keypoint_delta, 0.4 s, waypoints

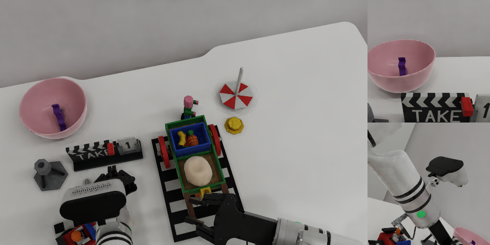R 20 649 166, -95 11 30, 23 -45 87, 28. L -146 732 269, -18 56 81, 98 0 21, 2. Camera 804, 0 89 46, 100 0 0

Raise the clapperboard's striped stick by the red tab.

R500500500501498504499502496 L491515533497501500506501502
